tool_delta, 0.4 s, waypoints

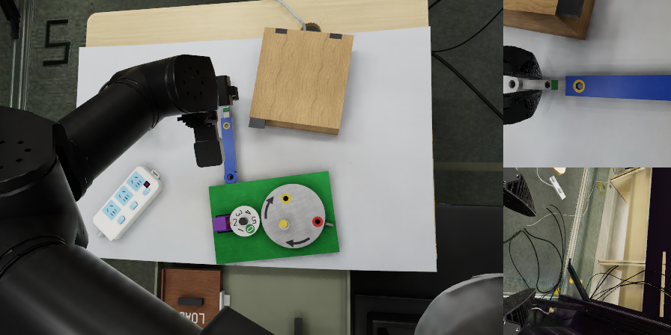R 560 670 323, -20 57 80, 97 0 24, 92. L -203 849 248, -2 97 23, -100 0 -8, 13. Camera 865, -17 98 10, 99 17 0

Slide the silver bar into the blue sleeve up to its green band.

L512501498500501500487
